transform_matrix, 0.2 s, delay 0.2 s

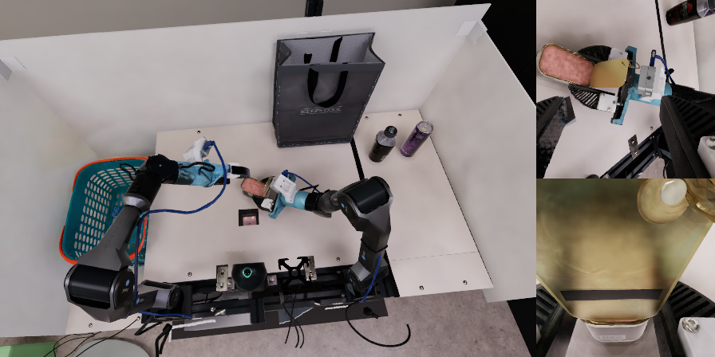R 318 -12 46, 47 78 -42, 85 -52 -2, 53. L 285 54 218, 21 -72 -67, -20 -70 69, 78. Camera -108 -13 958, 46 -3 -89, -9 -100 -1
right matrix: 0.234 0.852 0.469 0.318 0.348 -0.524 0.777 -0.012 0.908 -0.018 -0.419 0.046; gripper: 0.053
left matrix: 0.957 -0.199 0.209 0.285 0.011 -0.699 -0.715 0.054 0.289 0.687 -0.667 0.218; gripper: 0.078

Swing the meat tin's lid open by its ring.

right matrix: 0.221 0.851 0.475 0.318 0.346 -0.524 0.778 -0.010 0.912 -0.008 -0.410 0.039; gripper: 0.012
left matrix: 0.958 -0.198 0.209 0.285 0.011 -0.699 -0.715 0.054 0.288 0.687 -0.667 0.218
